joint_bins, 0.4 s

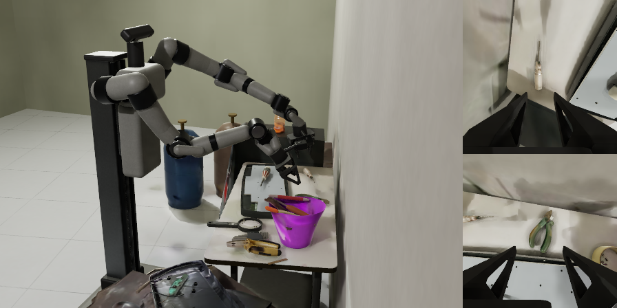R joints -10 -22 -21 -86 -6 69 5, 580 76 99, 57 23 -79, 36 -93 -1, 82. L joints -54 40 -55 -71 -3 46 -53, 559 320 102, 19 10 -98, -85 -48 -21, 46. Camera 939 -1664 833, -31 89 -34, 94 33 0

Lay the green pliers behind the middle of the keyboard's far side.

done
